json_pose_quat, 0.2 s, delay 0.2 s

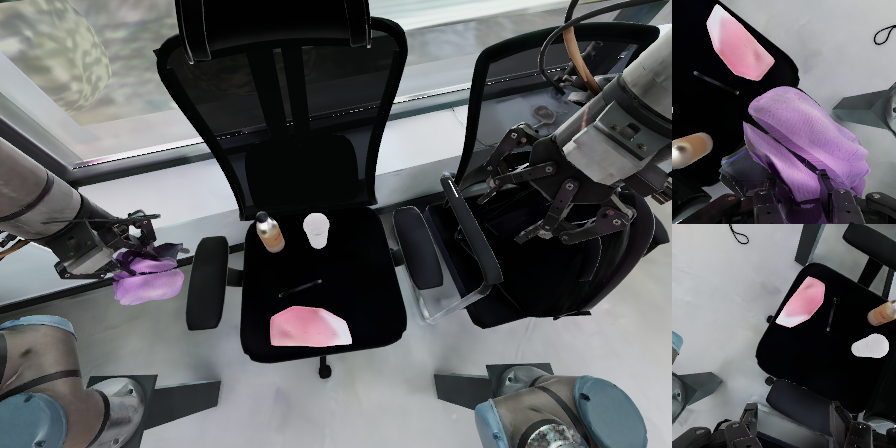R 258 -259 643, -2 17 -98, 83 56 8, 61. L 264 319 489, 0 0 -100, -71 71 0, 36. Camera 88 -30 950, 47 -2 -88, -3 -100 0
{"right": {"position": [0.258, -0.259, 0.643], "rotation": [0.049, -0.466, -0.881, -0.073], "gripper": 0.061}, "left": {"position": [0.264, 0.319, 0.489], "rotation": [0.000, -0.382, 0.924, 0.002], "gripper": 0.036}}

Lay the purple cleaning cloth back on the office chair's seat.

{"left": {"position": [0.231, 0.294, 0.515], "rotation": [0.000, -0.423, 0.906, 0.002], "gripper": 0.000}}
